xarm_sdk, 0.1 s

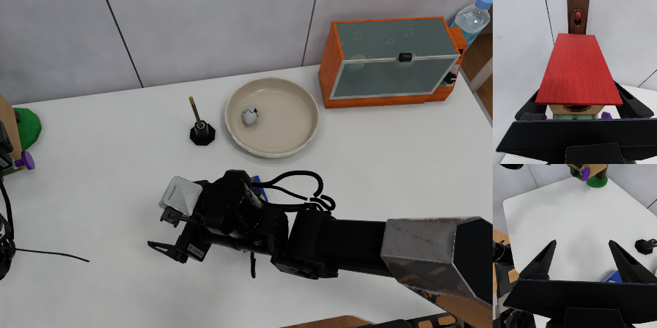R 280 139 136, 43 77 -47, 87 -49 0, 96. L 472 458 164, 96 25 -12, 26 -97 2, 96. Camera 82 49 673, 44 -8 -89, -18 -98 0
right.set_servo_cartesian([279.7, 139.1, 136.4, 180.0, -62.0, 60.5])
right.set_gripper_position(845)
left.set_servo_cartesian([471.8, 457.9, 164.3, 172.4, -83.1, 22.4])
left.set_gripper_position(845)

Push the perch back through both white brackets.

right.set_servo_cartesian([279.9, 139.0, 136.5, 180.0, -62.0, 60.5])
right.set_gripper_position(850)
left.set_servo_cartesian([467.0, 457.6, 154.2, 173.2, -81.5, 21.6])
left.set_gripper_position(848)
